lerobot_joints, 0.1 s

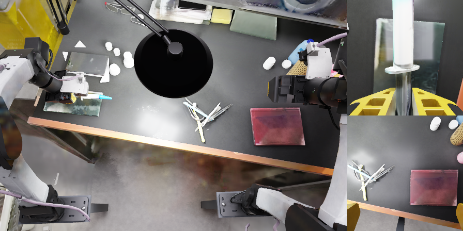R joints -13 76 98 -83 -7 -12, 273 -351 326, 50 1 -87, 2 -100 -1, 94. L joints 4 113 81 -58 19 96, 368 281 66, 4 -33 -94, -100 2 -5, 14. Camera 1 -1 873, 34 -7 -94, -3 -100 7
{"right_j1.pos": -12.8, "right_j2.pos": 75.8, "right_j3.pos": 97.8, "right_j4.pos": -83.3, "right_j5.pos": -6.8, "right_j6.pos": -11.6, "right_grip.pos": 100, "left_j1.pos": 3.7, "left_j2.pos": 112.7, "left_j3.pos": 80.9, "left_j4.pos": -57.6, "left_j5.pos": 19.4, "left_j6.pos": 95.6, "left_grip.pos": 14}

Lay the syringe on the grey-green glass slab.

{"right_j1.pos": -12.8, "right_j2.pos": 75.8, "right_j3.pos": 97.8, "right_j4.pos": -83.3, "right_j5.pos": -6.8, "right_j6.pos": -11.6, "right_grip.pos": 100, "left_j1.pos": 8.9, "left_j2.pos": 120.3, "left_j3.pos": 90.9, "left_j4.pos": -63.0, "left_j5.pos": 21.5, "left_j6.pos": 105.4, "left_grip.pos": 0}
